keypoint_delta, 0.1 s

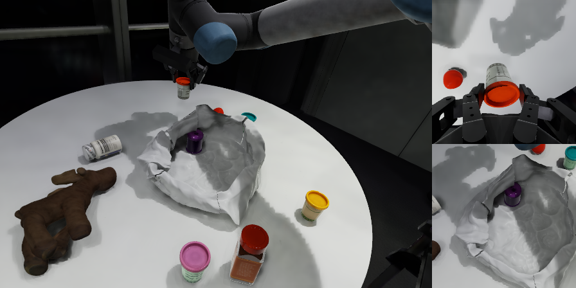R -59 298 728, -1 89 45, -93 -17 32, 48. Camera 438, 8 58 81, 99 -13 0

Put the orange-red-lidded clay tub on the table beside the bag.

R498561508455493515529506486
